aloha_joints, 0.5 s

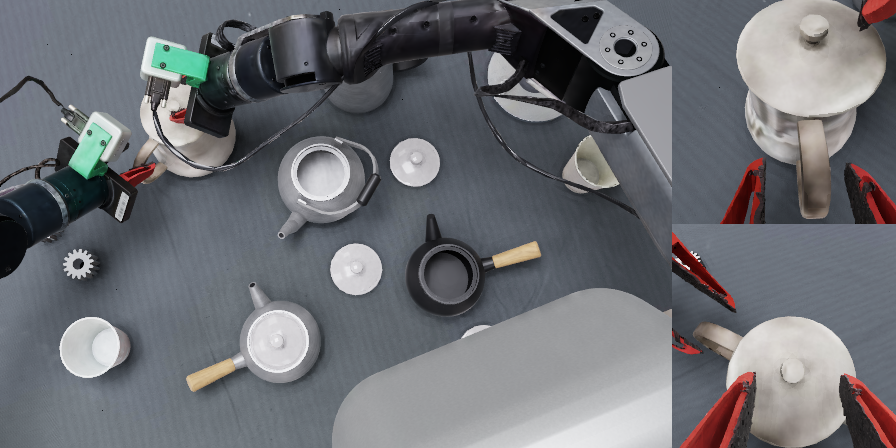R joints 30 174 -101 -28 -45 23, 560 132 160, 36 60 -72, 86 -51 1, 40. L joints -24 130 -82 -1 33 19, 527 213 116, 36 -62 -70, -86 -51 1, 38. Camera 216 69 919, 17 -7 -98, -38 -93 0
[-0.421, 2.262, -1.434, -0.012, 0.577, 0.340, 0.39, 0.524, 3.043, -1.757, -0.493, -0.789, 0.409, 0.41]

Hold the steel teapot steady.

[-0.414, 2.267, -1.439, -0.010, 0.573, 0.346, 0.00, 0.506, 3.064, -1.791, -0.495, -0.778, 0.390, 0.40]
